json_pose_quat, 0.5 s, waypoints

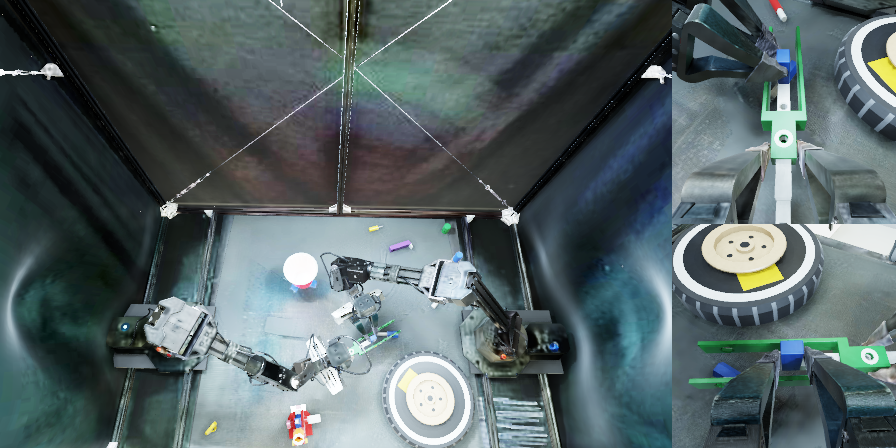R -2 -91 97, -76 -43 -49, -50 87 0, 18. L -51 -27 74, 40 -69 -61, -87 -50 0, 19. Camera -213 27 1238, 44 -1 -90, 1 -100 2
{"right": {"position": [-0.002, -0.091, 0.097], "rotation": [0.490, 0.221, -0.833, 0.130], "gripper": 0.018}, "left": {"position": [-0.051, -0.027, 0.074], "rotation": [0.223, 0.776, -0.448, 0.383], "gripper": 0.019}}

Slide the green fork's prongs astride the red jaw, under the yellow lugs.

{"right": {"position": [-0.010, -0.077, 0.096], "rotation": [0.489, 0.222, -0.834, 0.130], "gripper": 0.013}, "left": {"rotation": [0.223, 0.776, -0.449, 0.384], "gripper": 0.000}}
